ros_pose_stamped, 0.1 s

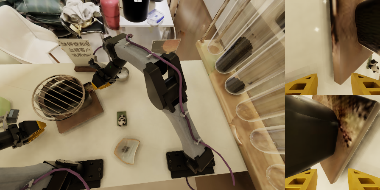R 332 151 78, -45 69 -57, 49 -34 -80, 31. L 173 374 49, 46 -61 -65, 26 -60 75, 35. Camera 62 -1 563, 41 -9 -91, -9 -99 6
right_pose: {position: {x: 0.3323, y: 0.1510, z: 0.0777}, orientation: {x: -0.814, y: -0.348, z: 0.084, w: 0.457}}
right_gripper: {position: 0.0312}
left_pose: {position: {x: 0.1726, y: 0.3743, z: 0.0492}, orientation: {x: 0.880, y: 0.218, z: 0.163, w: 0.388}}
left_gripper: {position: 0.0349}

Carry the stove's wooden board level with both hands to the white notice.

right_pose: {position: {x: 0.3524, y: 0.1366, z: 0.1035}, orientation: {x: -0.802, y: -0.367, z: 0.033, w: 0.470}}
right_gripper: {position: 0.0308}
left_pose: {position: {x: 0.1538, y: 0.3701, z: 0.0555}, orientation: {x: 0.885, y: 0.233, z: 0.100, w: 0.390}}
left_gripper: {position: 0.0348}
